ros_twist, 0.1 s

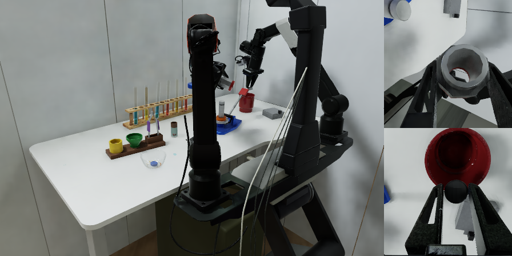R 446 -342 139, 21 1 -98, 4 -100 0, 23. L 320 -40 223, 15 -84 -53, 0 -53 85, 42. Camera -496 756 501, 73 -57 -39, -61 -79 0

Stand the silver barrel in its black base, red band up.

right_twist: {linear: {x: 0.000, y: 0.000, z: 0.000}, angular: {x: 0.00, y: 0.00, z: 0.00}}
right_gripper: {position: 0.016}
left_twist: {linear: {x: -0.021, y: 0.024, z: 0.018}, angular: {x: -0.27, y: 0.64, z: 0.10}}
left_gripper: {position: 0.030}
